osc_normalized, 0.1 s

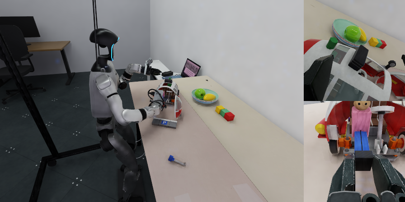R 318 -32 66, 44 87 -22, 89 -45 0, 18. L 350 118 195, 94 -29 -18, -16 -84 52, 81. Camera 69 -845 587, 20 83 -53, 97 -23 0

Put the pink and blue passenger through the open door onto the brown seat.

[0.027, 0.052, -0.001, 0.002, 0.002, 0.003, 1.00, 0.000, 0.000, 0.000, 0.000, 0.000, 0.000, -1.00]
